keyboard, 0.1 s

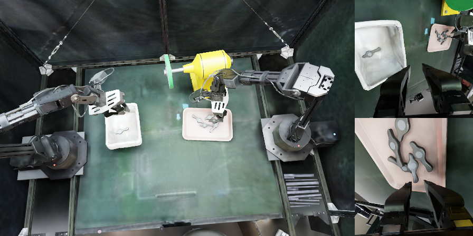R 181 1010 348, 12 91 -40, 24 37 90, 24. L -206 850 317, 53 85 7, 83 -53 14, 22. Camera 1044, -1 95 32, 100 1 0

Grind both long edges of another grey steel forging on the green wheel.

R> f3 s1 L> d6 r3 w4 l3
